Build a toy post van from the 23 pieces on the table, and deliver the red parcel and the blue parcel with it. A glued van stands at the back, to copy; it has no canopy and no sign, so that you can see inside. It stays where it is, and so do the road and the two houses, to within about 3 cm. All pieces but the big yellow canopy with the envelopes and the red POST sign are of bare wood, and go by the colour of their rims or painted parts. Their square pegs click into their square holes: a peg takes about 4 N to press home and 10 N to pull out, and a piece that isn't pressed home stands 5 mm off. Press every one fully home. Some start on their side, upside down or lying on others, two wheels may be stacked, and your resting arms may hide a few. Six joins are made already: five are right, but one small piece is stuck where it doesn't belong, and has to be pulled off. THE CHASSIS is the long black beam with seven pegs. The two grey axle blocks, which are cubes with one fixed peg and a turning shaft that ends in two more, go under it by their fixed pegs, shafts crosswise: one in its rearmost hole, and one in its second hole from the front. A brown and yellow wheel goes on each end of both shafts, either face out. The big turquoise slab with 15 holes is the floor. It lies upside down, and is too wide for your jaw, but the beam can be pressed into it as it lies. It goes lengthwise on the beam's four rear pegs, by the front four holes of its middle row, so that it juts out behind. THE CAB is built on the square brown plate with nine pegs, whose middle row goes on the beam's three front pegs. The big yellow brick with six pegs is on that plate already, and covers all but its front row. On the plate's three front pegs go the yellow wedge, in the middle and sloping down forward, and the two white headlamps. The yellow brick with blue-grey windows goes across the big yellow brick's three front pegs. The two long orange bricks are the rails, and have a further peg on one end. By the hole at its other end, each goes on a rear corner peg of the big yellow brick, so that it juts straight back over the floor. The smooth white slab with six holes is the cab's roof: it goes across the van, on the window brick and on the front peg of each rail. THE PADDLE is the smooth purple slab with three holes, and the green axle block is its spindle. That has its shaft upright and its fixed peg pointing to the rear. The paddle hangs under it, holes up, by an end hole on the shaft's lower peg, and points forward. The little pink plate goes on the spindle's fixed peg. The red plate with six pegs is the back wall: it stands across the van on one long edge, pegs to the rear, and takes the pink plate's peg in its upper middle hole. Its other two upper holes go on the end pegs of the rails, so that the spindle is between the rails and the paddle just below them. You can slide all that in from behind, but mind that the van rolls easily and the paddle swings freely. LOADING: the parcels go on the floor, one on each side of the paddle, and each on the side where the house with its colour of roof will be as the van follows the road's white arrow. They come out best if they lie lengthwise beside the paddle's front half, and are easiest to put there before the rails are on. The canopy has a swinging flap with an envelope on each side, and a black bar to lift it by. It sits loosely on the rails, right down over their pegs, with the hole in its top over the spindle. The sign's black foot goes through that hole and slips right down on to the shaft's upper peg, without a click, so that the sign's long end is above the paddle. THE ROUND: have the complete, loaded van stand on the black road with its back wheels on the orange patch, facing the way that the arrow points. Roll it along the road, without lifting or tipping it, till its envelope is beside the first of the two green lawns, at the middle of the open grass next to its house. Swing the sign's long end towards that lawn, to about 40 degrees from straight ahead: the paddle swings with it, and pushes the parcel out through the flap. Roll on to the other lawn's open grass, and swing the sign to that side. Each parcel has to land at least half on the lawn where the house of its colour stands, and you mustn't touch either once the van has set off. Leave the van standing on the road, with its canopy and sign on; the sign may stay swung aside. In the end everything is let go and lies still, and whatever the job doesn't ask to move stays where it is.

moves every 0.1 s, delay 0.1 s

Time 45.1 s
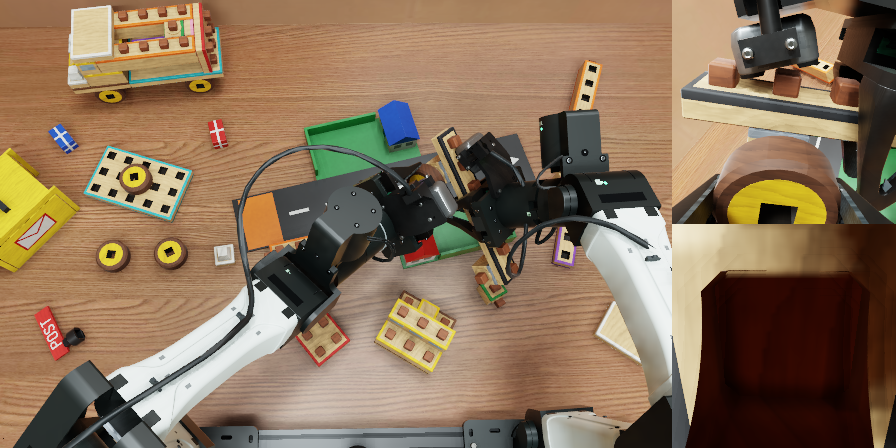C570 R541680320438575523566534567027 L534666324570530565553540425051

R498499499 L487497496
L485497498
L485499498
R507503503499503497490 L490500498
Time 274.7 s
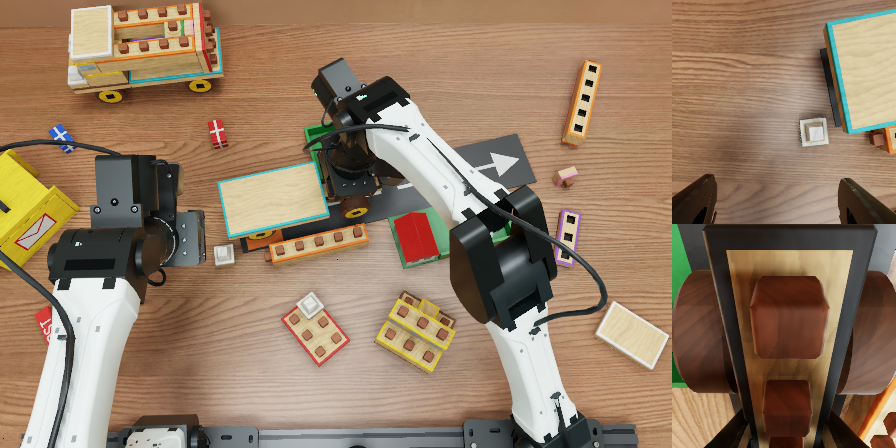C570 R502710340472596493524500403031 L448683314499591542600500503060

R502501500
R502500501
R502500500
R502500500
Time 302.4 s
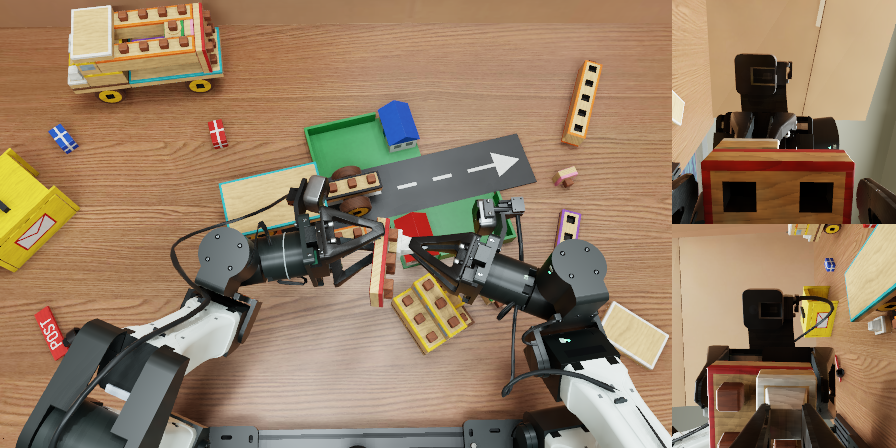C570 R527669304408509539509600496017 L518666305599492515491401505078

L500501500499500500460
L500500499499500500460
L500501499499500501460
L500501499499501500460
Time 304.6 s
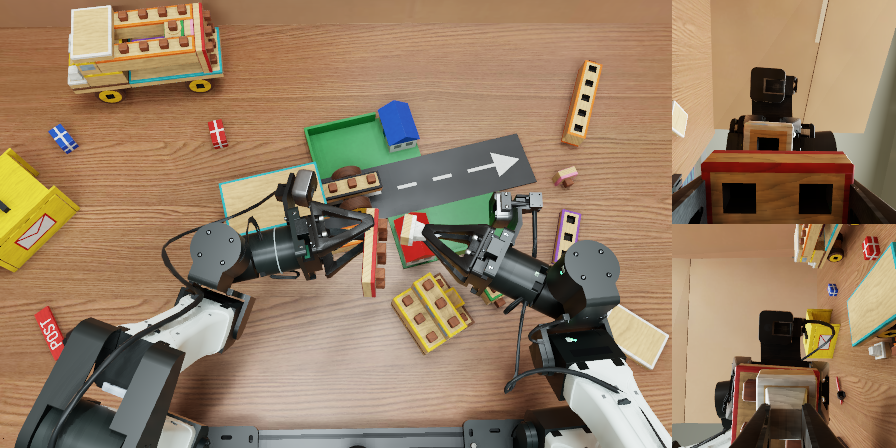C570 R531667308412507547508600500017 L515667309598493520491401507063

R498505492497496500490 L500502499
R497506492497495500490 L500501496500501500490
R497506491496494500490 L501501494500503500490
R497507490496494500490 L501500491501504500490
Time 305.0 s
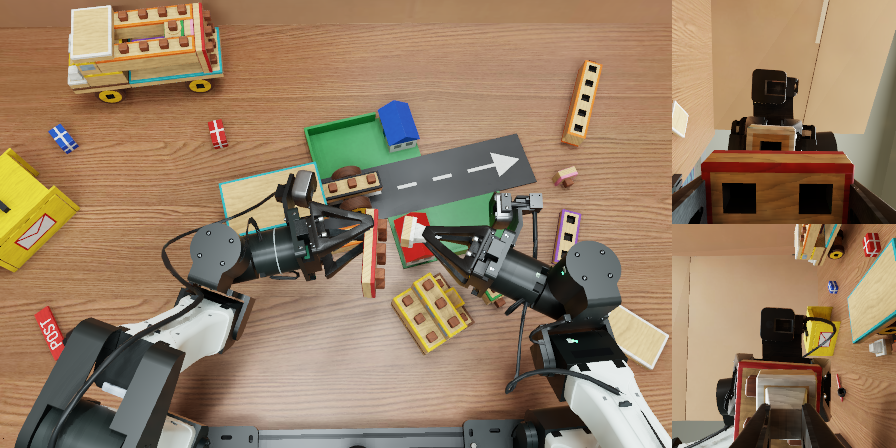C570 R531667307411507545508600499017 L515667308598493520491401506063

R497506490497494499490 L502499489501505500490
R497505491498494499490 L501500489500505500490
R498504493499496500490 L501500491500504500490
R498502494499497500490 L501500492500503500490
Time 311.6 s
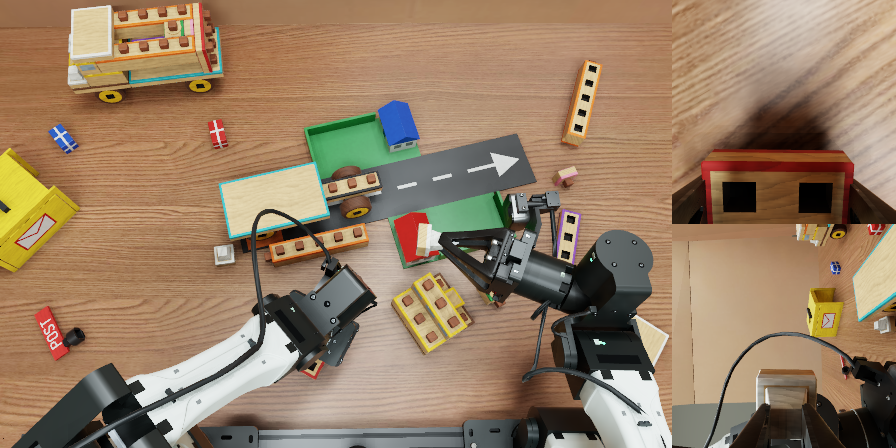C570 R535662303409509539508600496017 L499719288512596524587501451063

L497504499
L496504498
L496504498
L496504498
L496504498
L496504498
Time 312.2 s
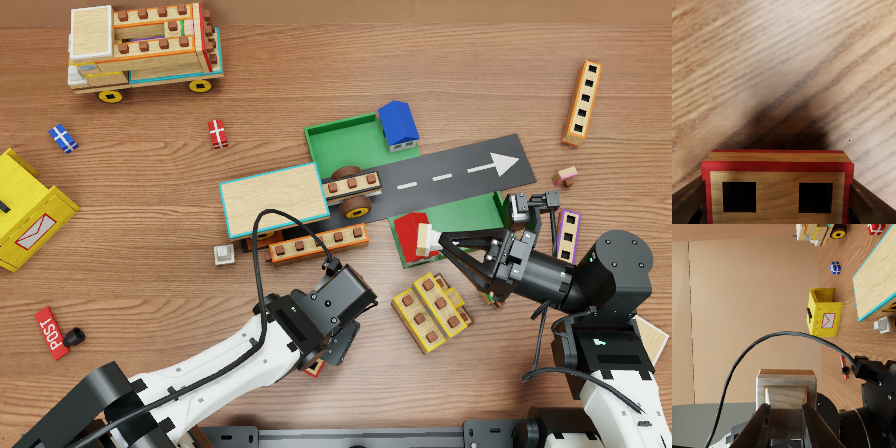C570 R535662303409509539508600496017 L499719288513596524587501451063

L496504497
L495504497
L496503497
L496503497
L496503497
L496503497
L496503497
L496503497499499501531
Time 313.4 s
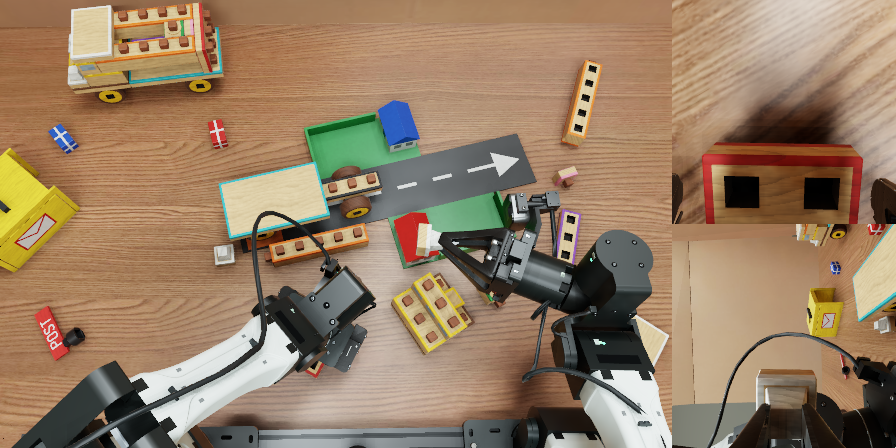C570 R535662303409509539508600496017 L498720287512596524587502451092

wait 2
R502505502507501492490 L499492498
R503510503514502485490 L498485496
R506515506528500472490 L499477496
R508518508538497461490 L504470500503501497500
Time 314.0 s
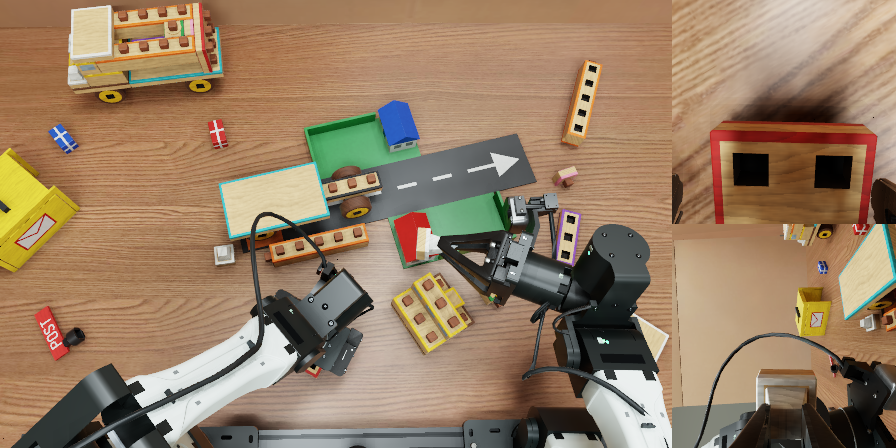C570 R536666303410519540519598497017 L495719285508597521588503452092

R508520510545490453490 L513465510501509494500
R508522512548483449490 L521461519500517491500
R508523512546475448490 L532461533498534485500
R509525511543469448490 L540464540496548481500
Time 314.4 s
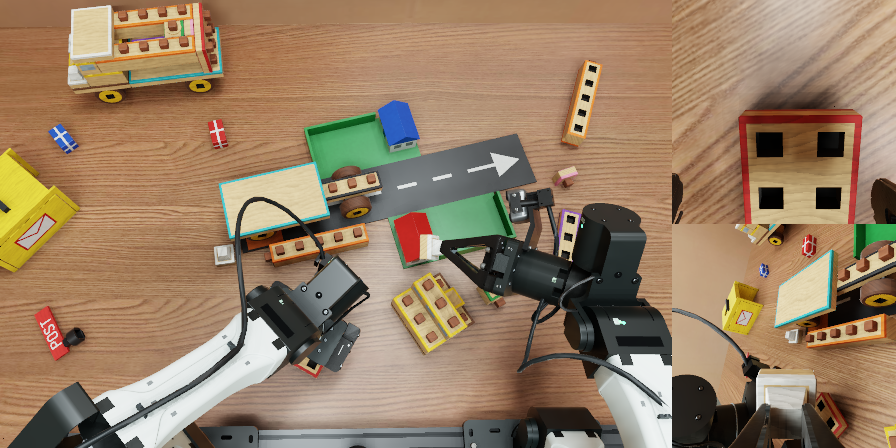C570 R538672304420545540558575532017 L496710290514597519583499444092

R509524511539463450490 L545472544499560476500
R509524510536458452490 L549477542503566471500
R508524510531453455490 L550481540511566466500
R508525508527449458490 L551483539518565462500
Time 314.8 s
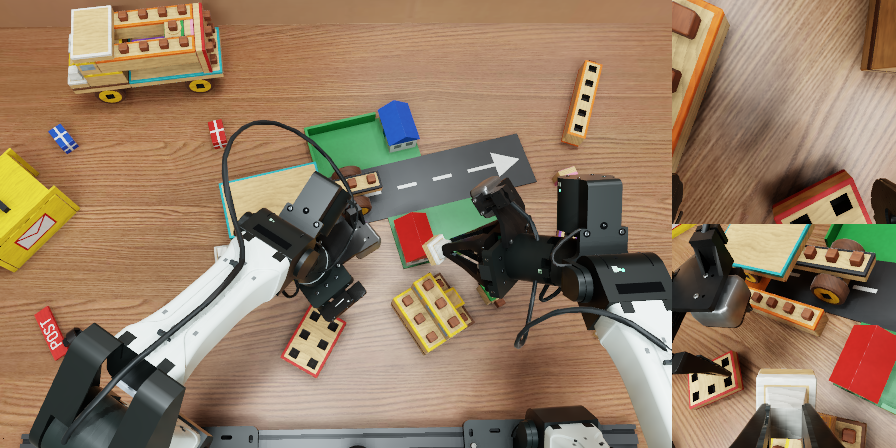C570 R540679306435571528563530572017 L506706306539592501543483412092

R508525508523445462490 L546486534522556462500
R509525506519443466490 L541488529523547464500
R509524506515440470490 L531486516517532473500
R508523505512438473490 L521487509511520482500
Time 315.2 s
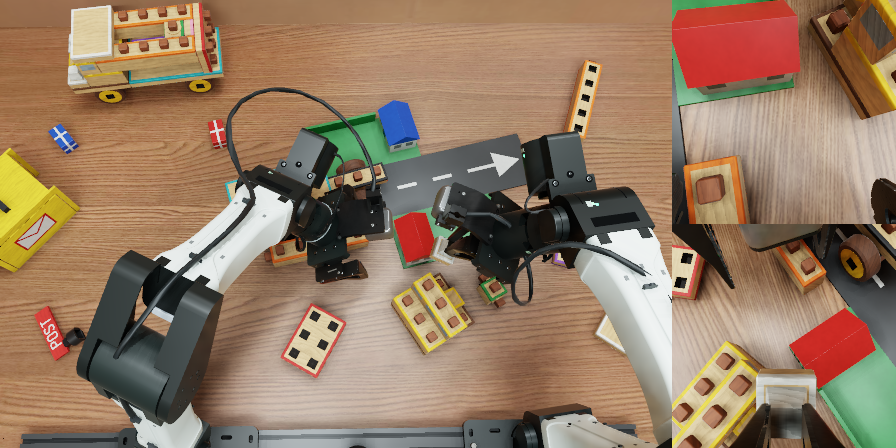C570 R543685307454588508520501598017 L517707315564576491495493400092

R507524504508438478490 L512488505507511490500
R507525503505439481490 L510488506505507492500
R505530498503453487490 L510487506504504493500
R502535494502466492490 L510487506503503493500
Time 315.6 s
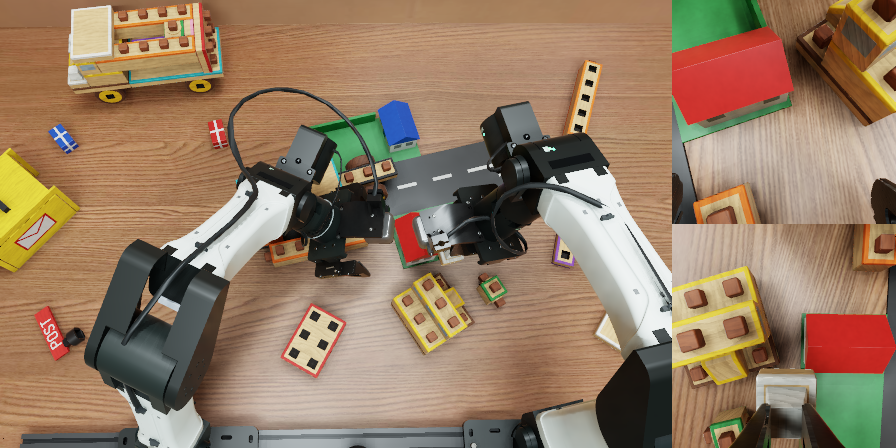C570 R545692309473596491462498593017 L518706315567574489487497401092

R499536489500481496490 L508490505502502495500
R498541483497489497490 L505494503501502497500
R498537481495495497490 L502497501
R498530482494497498490
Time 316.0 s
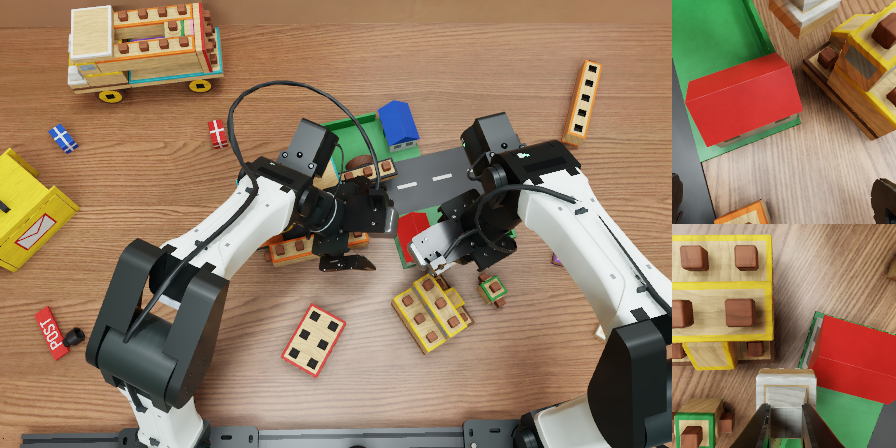C570 R545700308477597492449495586017 L520704317570571489485500401092

R499522485494498498490
R499517487495499499490
R499515489495499499490
R499513489495499499490
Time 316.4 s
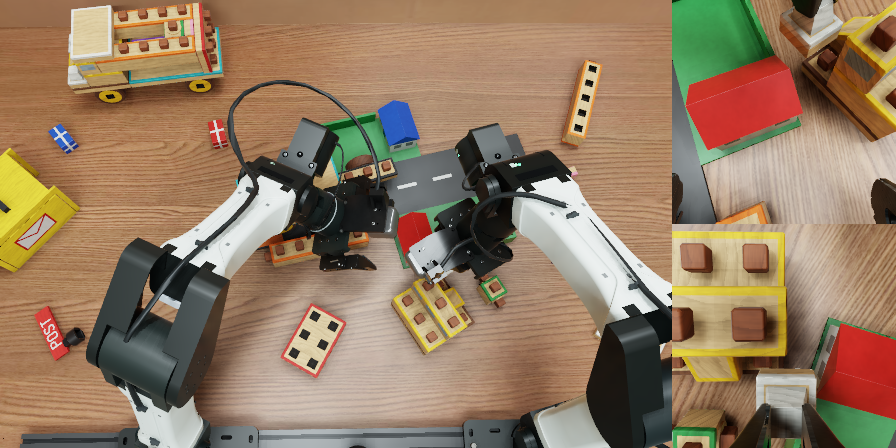C570 R545703307477597491448496586017 L520703317570570489485500401092

R499513489495499499490
R499513489495499499490
R499510491496499499490
R499506495
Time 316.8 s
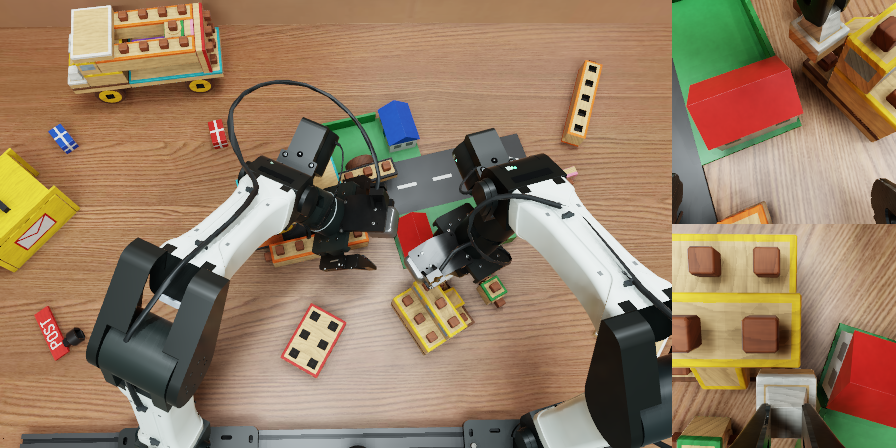C570 R545705305478597487448499585017 L520703317570570489485500401092

R499502498
R499501499
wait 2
R500501499
R500501499499500500490
R499503498
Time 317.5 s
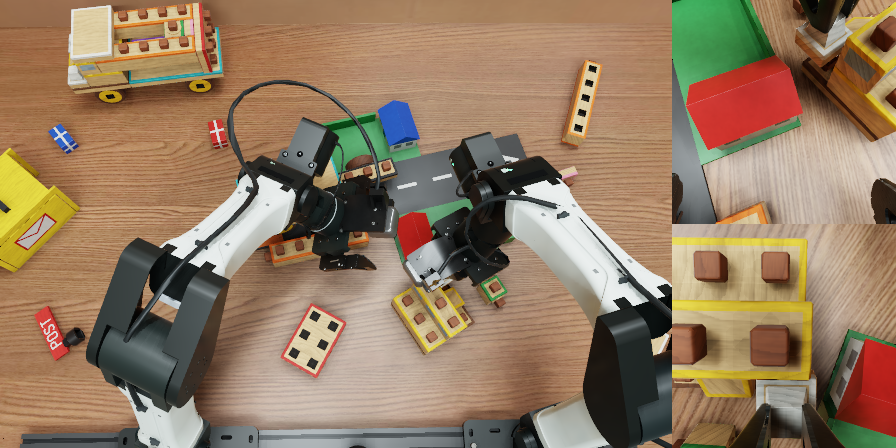C570 R545706304479597486447500585017 L520703317570570489485500401092

R498505496
R498504496
R499502497
hold
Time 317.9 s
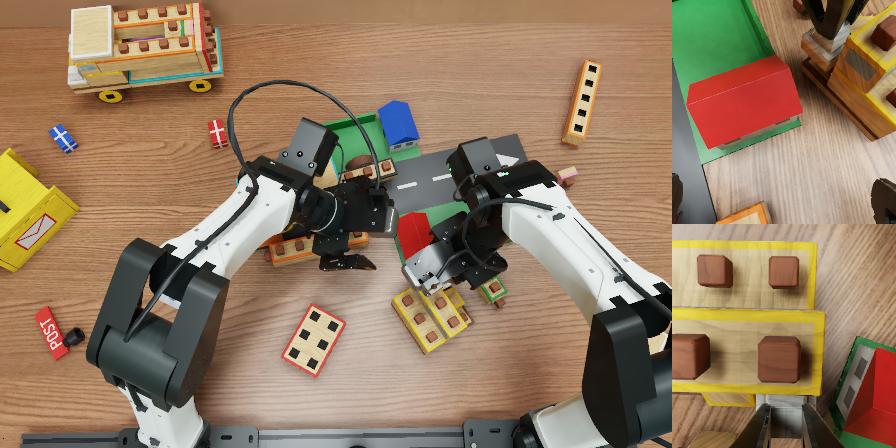C570 R544707303479597485446501584017 L520703317570571489485500401092

hold
hold
hold
hold
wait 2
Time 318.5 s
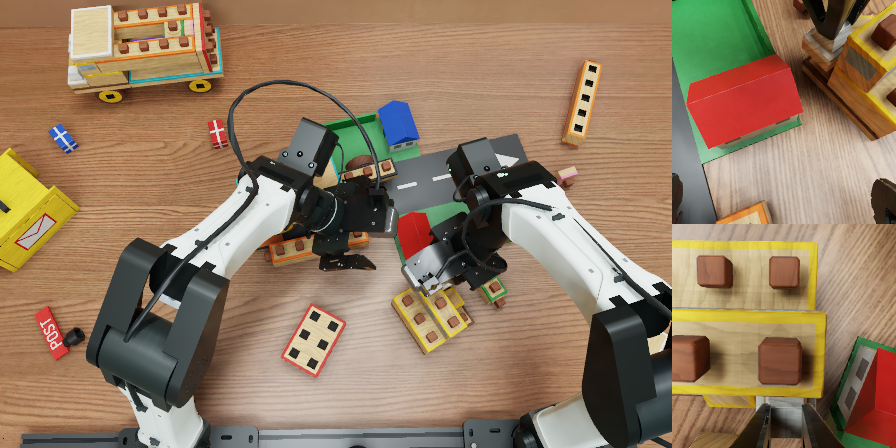C570 R544708303479597485447501585017 L520703317570571489485500401092

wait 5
R499499499
R499500498
R499501498
R499502499
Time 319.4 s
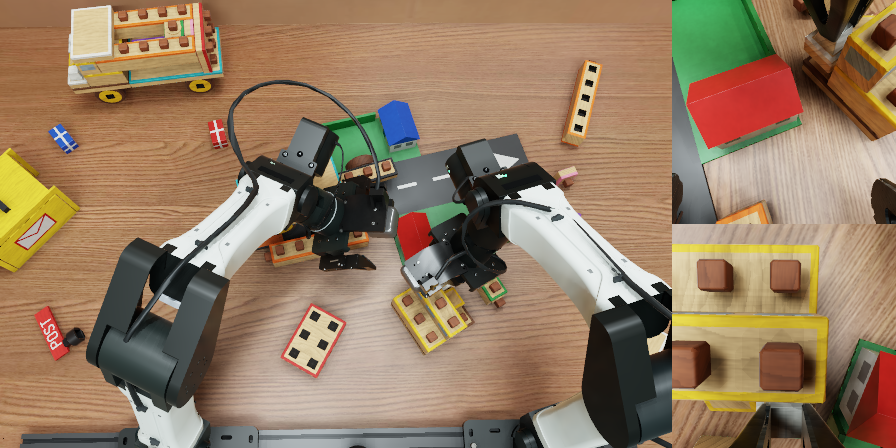C570 R544708302479597485447502585017 L520703317570571489485500401092

hold
hold
hold
hold
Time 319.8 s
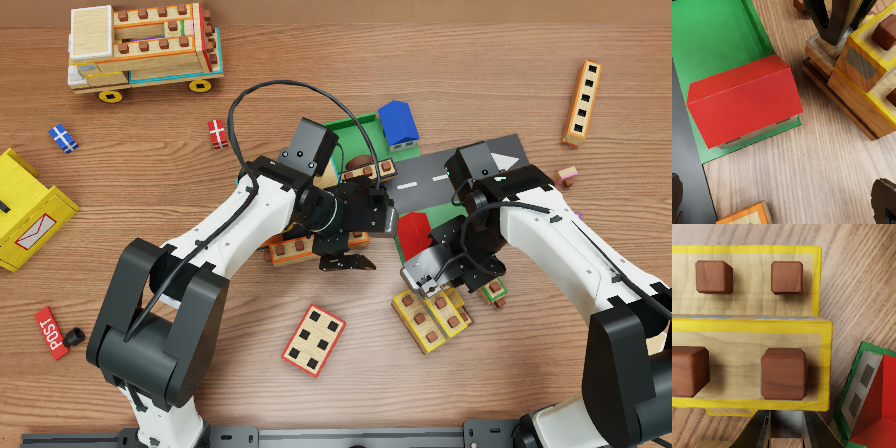C570 R544709302479597485447501585017 L520703317570571489485500401092

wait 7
R500501500
R500502500
R500503500
R501503499
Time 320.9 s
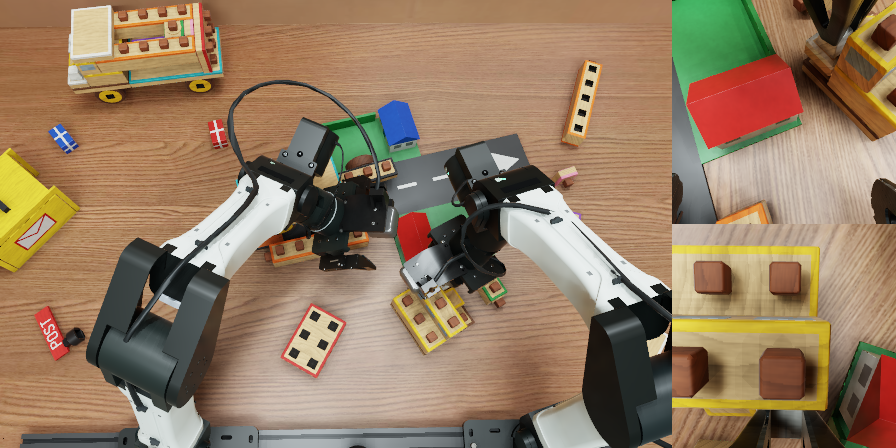C570 R544709302479597486447501585017 L520703317570571489485500401092

R501504499
R502504498498500500490
R501503499
R501503499
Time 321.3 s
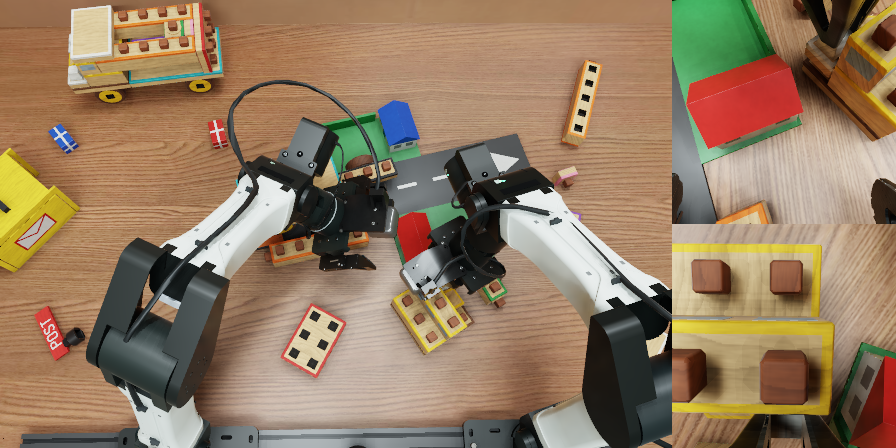C570 R544709302479597486447501585017 L520703317570571489485500401092

R501503499
R501503499
R501502499
R501503499
R500503500
R500502499
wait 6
R500501501
R500501500501499501490
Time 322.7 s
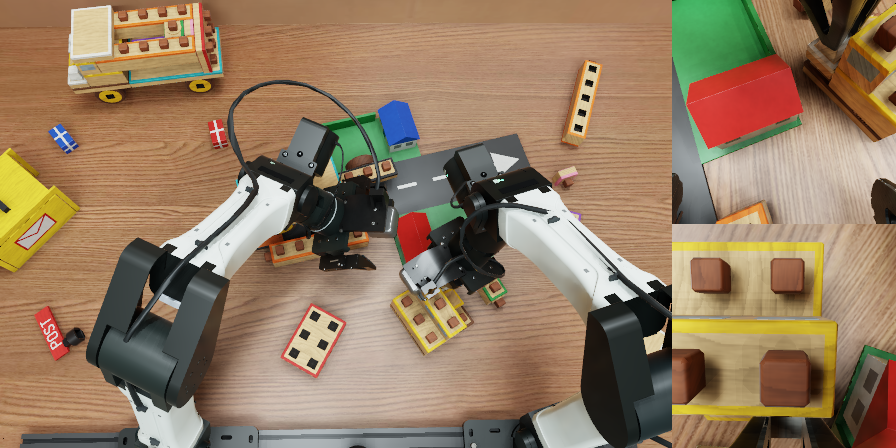C570 R544710302479596485446501584017 L520703317570571489485500401092

R502507498500499500490
R504513496499500499490
R506516493497500497490
R507517491495500496490
R507516491495500496490
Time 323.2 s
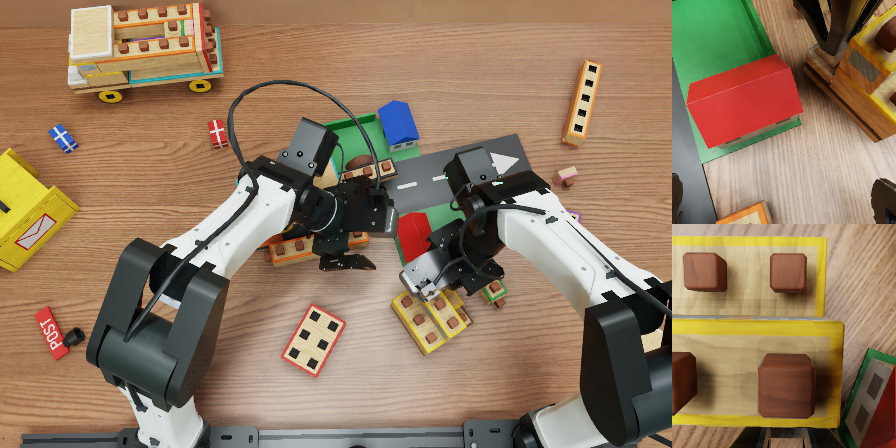C570 R544712302478596485446501584017 L520703317570571489485500401092

R507513492496500496490
R507513491496500495490
R507513491496500495490
R507513491496500496490
R506509494497500497490
R504504496499500498490
R502501497
R501498499500500499490
R501498500
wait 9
R501498501
R500499502
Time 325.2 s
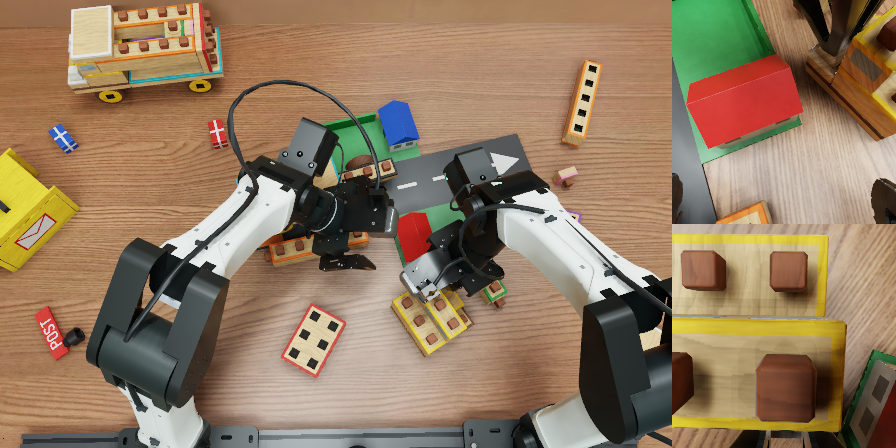C570 R544712301478596484446502584017 L520703317570571489485500401092

R500499502
R500499501
R500500500500500500490
R500500500500500500514
R500500500500500500505
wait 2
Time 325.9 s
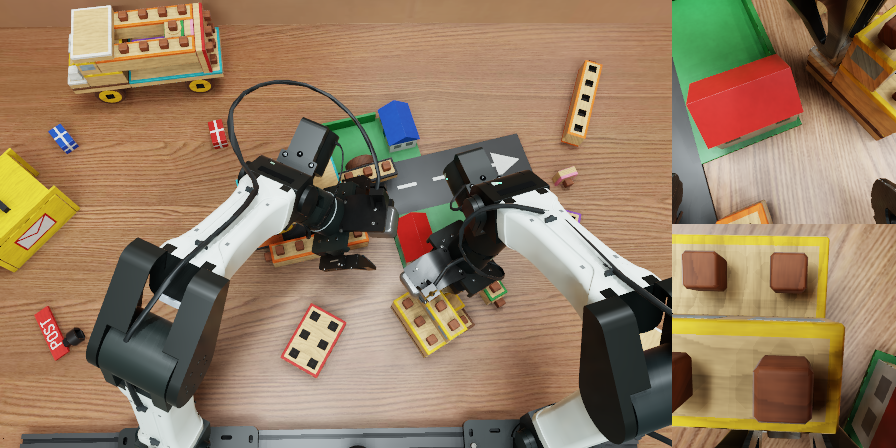C570 R544712301479596484446502584022 L520703317570571489485500401092

hold
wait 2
R501494502 L494485500500498501500
R502488503 L487469499501497502500
R503480505 L473448502504494505460
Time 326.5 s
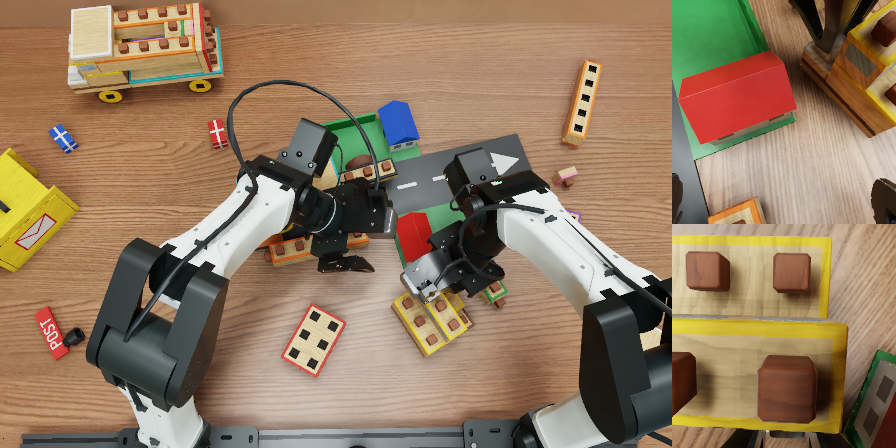C570 R544711300479596482446504584022 L517703315568572486486494401092

R505475508 L462429506509493507460
R505476509 L448430509512491510469
R505480508 L438441508513491513487
R504481507 L428464505511491518494
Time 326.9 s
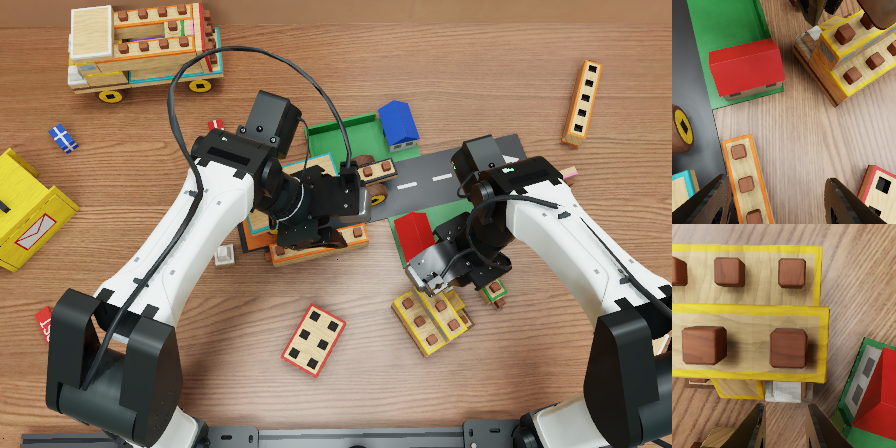C570 R545704302479596483446503584022 L502682315561579495498495400042

R504480506 L422480505509491520500
R503475506 L420502504507492521500
R503472505 L420517503505493522500
R502480505 L427537499502495521500
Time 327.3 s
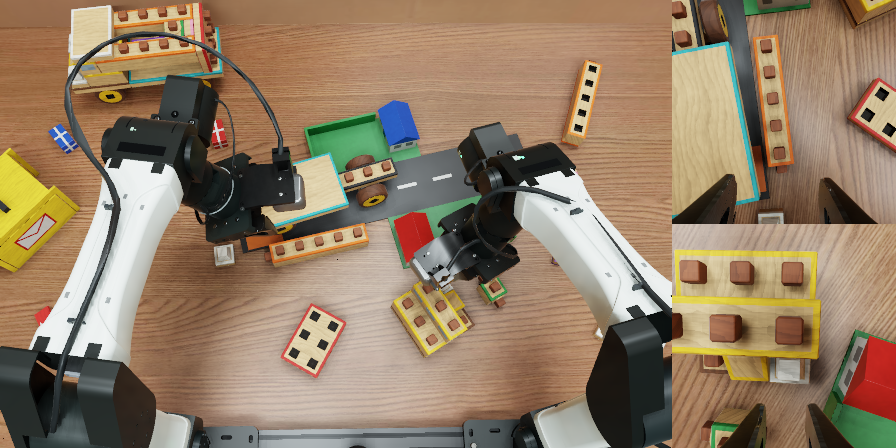C570 R546696302479596482446504584022 L476679318545589506513501401042

R502490505 L433553492498497519500
R502497503 L449563492497499516500
R502498502 L461567493496500512500
R502498502 L480557491495502508500
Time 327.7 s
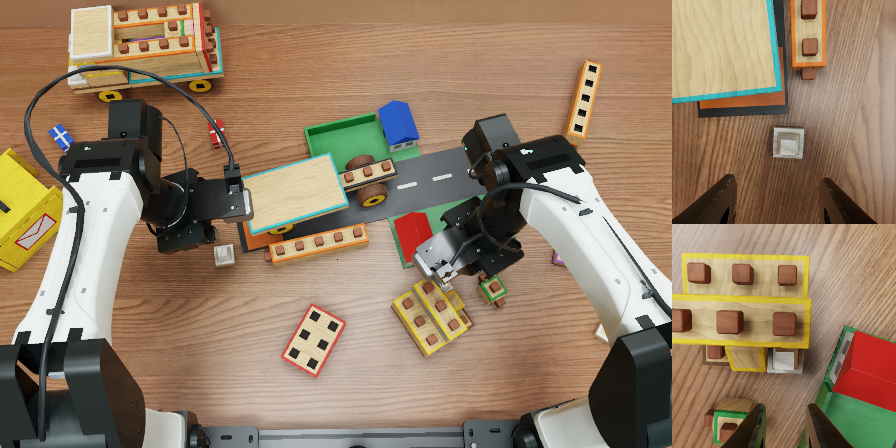C570 R546694303478596483446502584022 L458696318531595509518503402042

R502498502 L490545490495502505500
R502499502 L497525492497502503500
L499514493498502502500
L500510493498502502500
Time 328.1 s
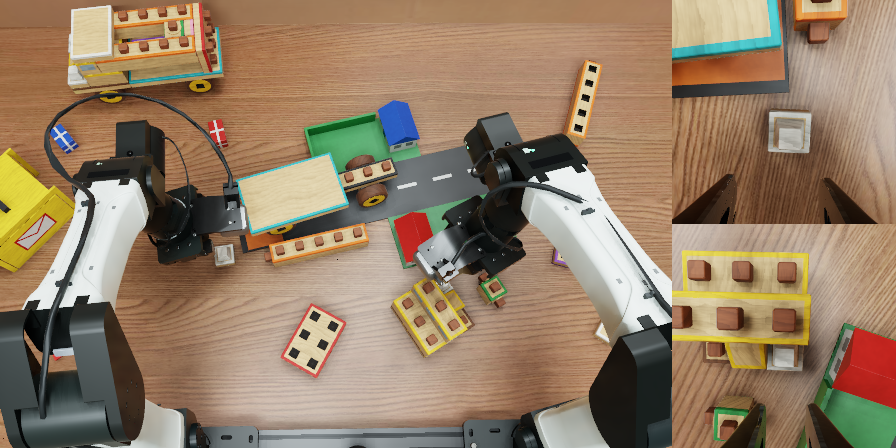C570 R547694303478596484446502584022 L456705317528596506518501402042

L500509494
L500509494
L500509494
L500507495
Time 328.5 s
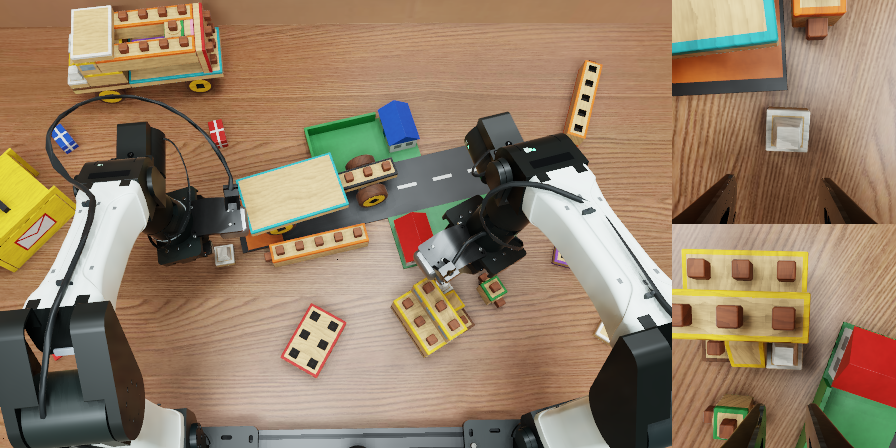C570 R547694303478596484446502584022 L455706316527596505518500402042

L500504497
L500502499
hold
hold
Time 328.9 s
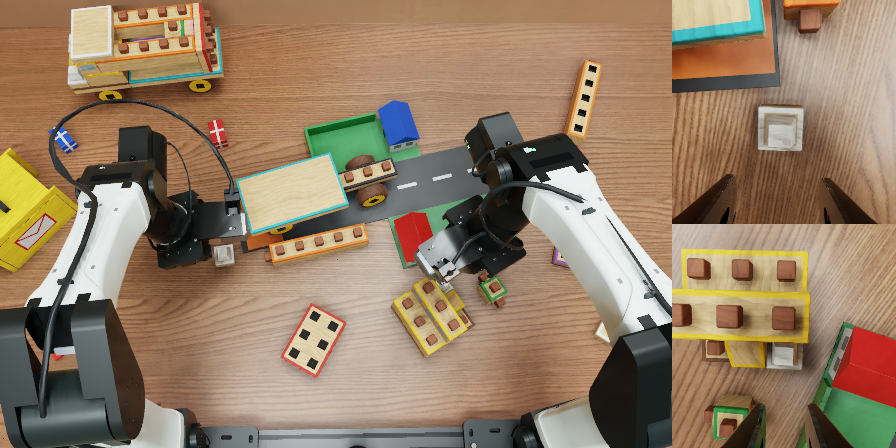C570 R547694303478596484446502584022 L455707316526596504517500401042

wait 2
L504508500
L506515500500502499500
L506514498
L507512498
L507509501
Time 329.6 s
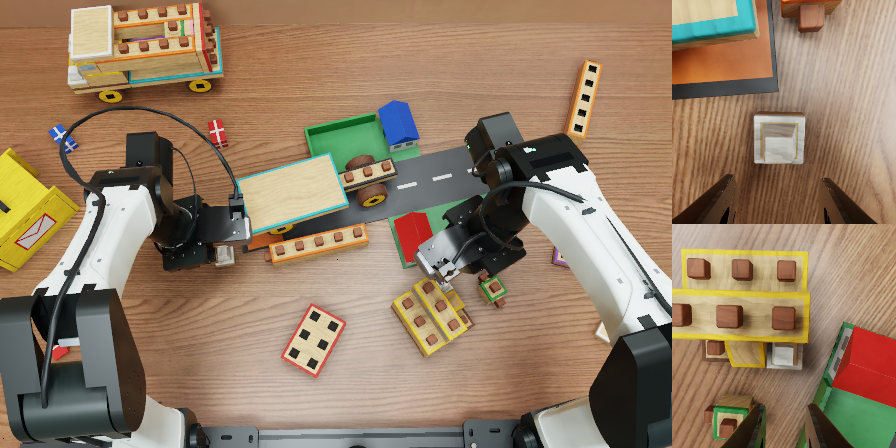C570 R547694303478596484446502584022 L456712316526596504516500401042

L508510500
L507509499
L506507499
L505506500
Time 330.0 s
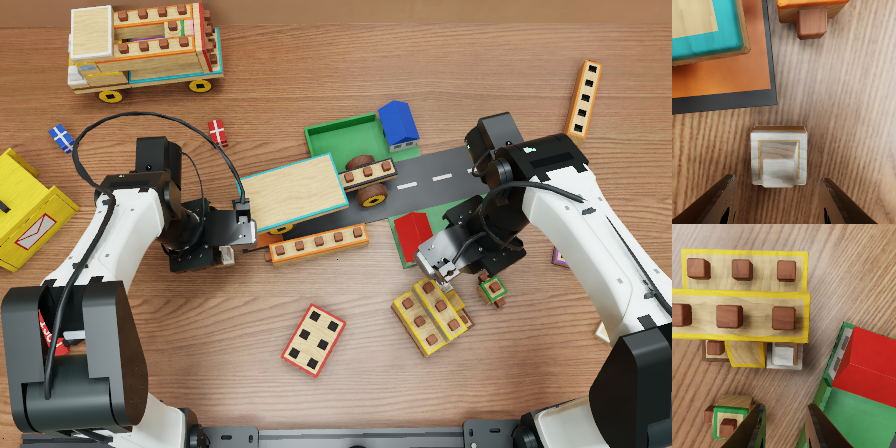C570 R547694303478596484446502584022 L458715316526596504514500401042

L505507500
L505507499
L504505499
L503502499
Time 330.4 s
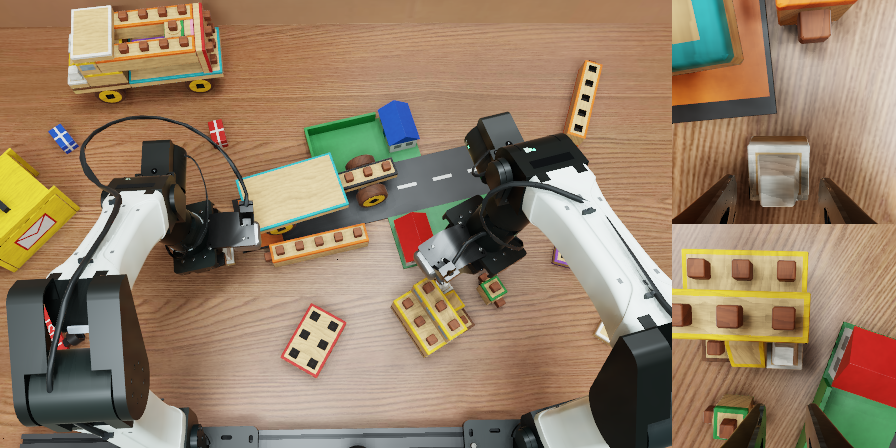C570 R547694303478596484446502584022 L458717316526596504514500401042

L503500500
L503500500
L503500500
L502500500
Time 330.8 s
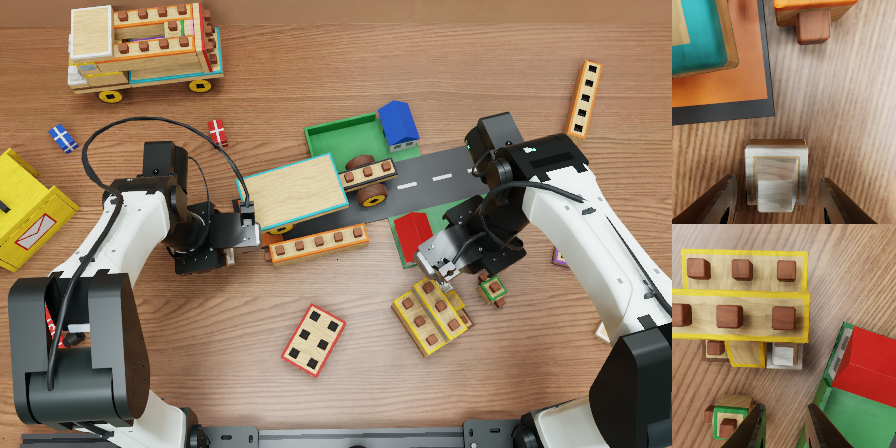C570 R547694303478596484446502584022 L459718316526596504514500401042

hold
hold
hold
hold
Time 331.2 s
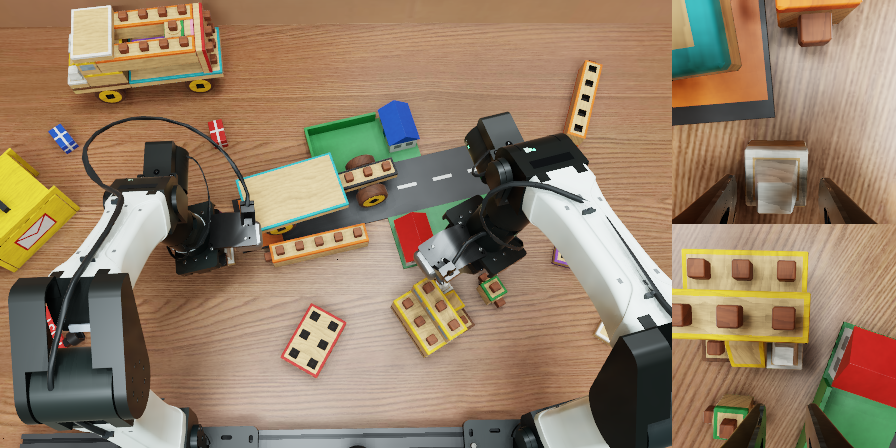C570 R547694303478596484446502584022 L459718316526596504515500401042

L501500500500501500460
L501500500500501500460
L501500500500500500482
L500499500500500500482
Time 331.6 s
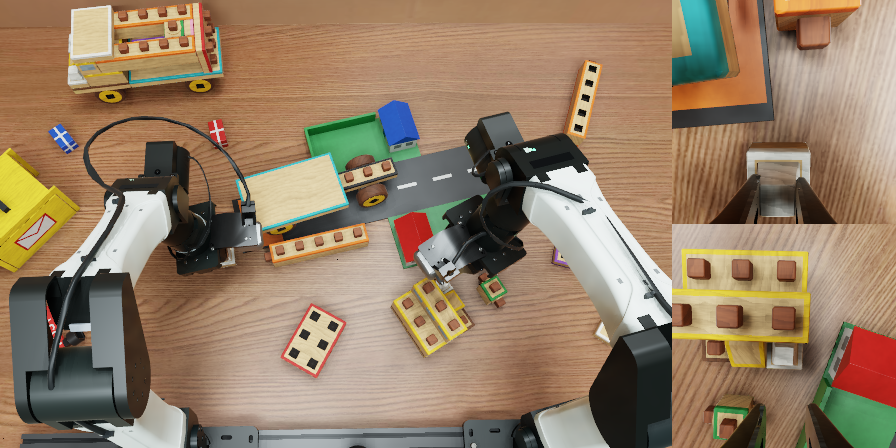C570 R547694303478596484446502584022 L459718316526596503515499401018

L500499500500500500482
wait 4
R505498502501511498500 L500492500
R510496505502523496500 L500485500
R517492508504541495500 L508471496501505500490
R522492509504554494500 L517457494503509500490
R526494507503563495500 L534450489508519500490
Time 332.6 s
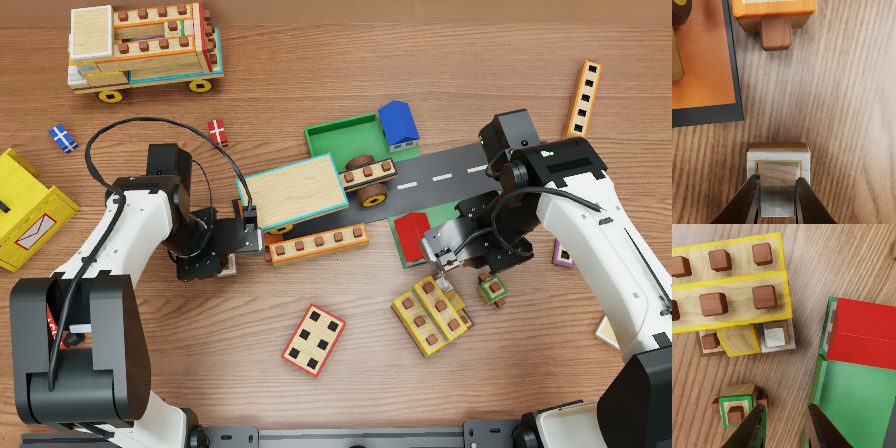C570 R551690306478598497474497596022 L462714310527596495511492401018

R527496507502567497500 L546451482510526499490
R528497507502569500500 L555462472508532499490
R528497507502570503500 L557470468506534499490
R528497507503571506500 L559479464505534499490
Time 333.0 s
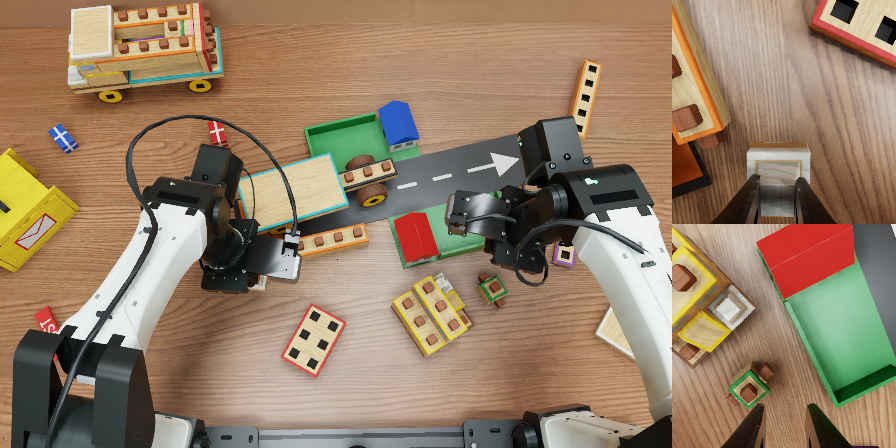C570 R559686310484597517538490592022 L479703299525596490479495402018

R527497508504571509500 L560484463505534498490
R527497508506570512500 L560490463505534497490
R527497508507569514500 L560495462504534497490
R524499505506560514500 L560503463504533497490
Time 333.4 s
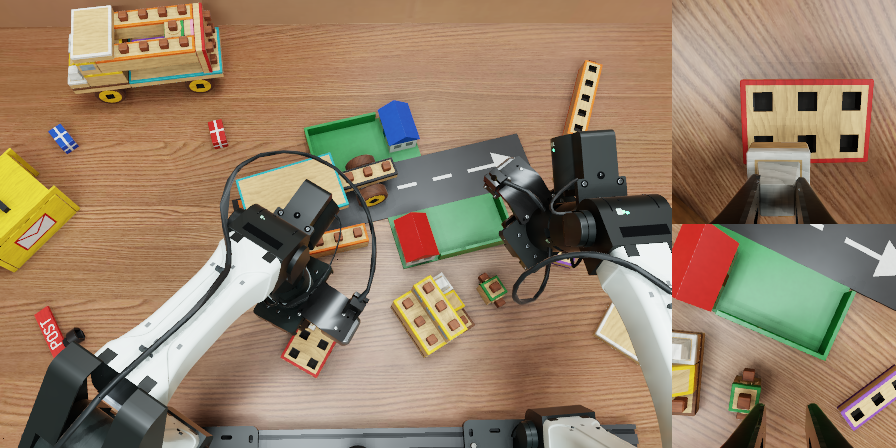C570 R566683314491593535588490547022 L499702283519596481441496419018

R521501504506552514500 L561511465503532498490
R514504501503535510500 L551521473502526498490
R508506499500521506500 L543527480502521497490
R504507499499511503500 L526522492502513497490
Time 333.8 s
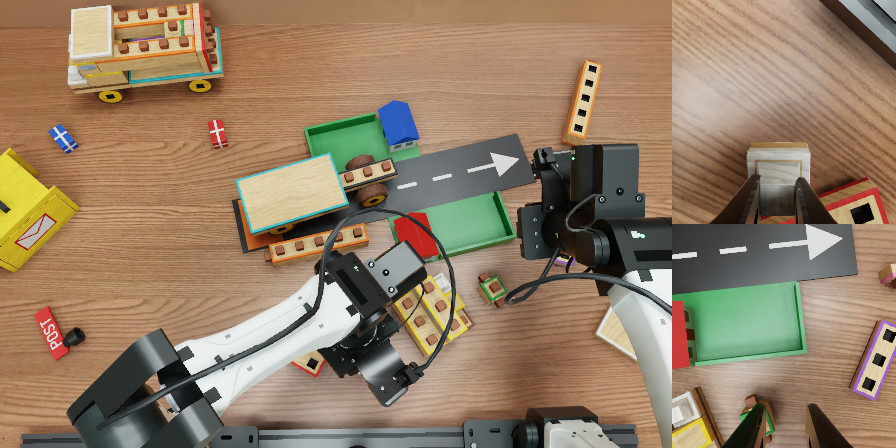C570 R571681316497591542600499509022 L516710271513596477419497442018

R503507499499507501500 L514517497502507498490
R503508499499505500500 L506508502502503499490
R503508499499503500500 L501504501
R502506499 L499503501
